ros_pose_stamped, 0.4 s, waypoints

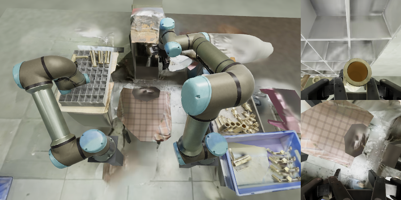R 524 -47 363, 0 0 -100, 94 34 0, 61. L 693 671 154, 82 0 -57, -1 100 -1, 39. Camera -187 33 1217, 46 -1 -89, 2 -100 2
right_pose: {position: {x: 0.5242, y: -0.0470, z: 0.3626}, orientation: {x: -0.575, y: -0.818, z: 0.001, w: 0.001}}
right_gripper: {position: 0.0607}
left_pose: {position: {x: 0.6929, y: 0.6706, z: 0.1543}, orientation: {x: -0.004, y: 0.886, z: -0.001, w: 0.463}}
left_gripper: {position: 0.0386}

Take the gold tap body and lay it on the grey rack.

right_pose: {position: {x: 0.5241, y: -0.0470, z: 0.3626}, orientation: {x: -0.575, y: -0.818, z: 0.001, w: 0.001}}
right_gripper: {position: 0.0600}
left_pose: {position: {x: 0.6936, y: 0.6713, z: 0.1421}, orientation: {x: -0.003, y: 0.885, z: 0.000, w: 0.465}}
left_gripper: {position: 0.0002}
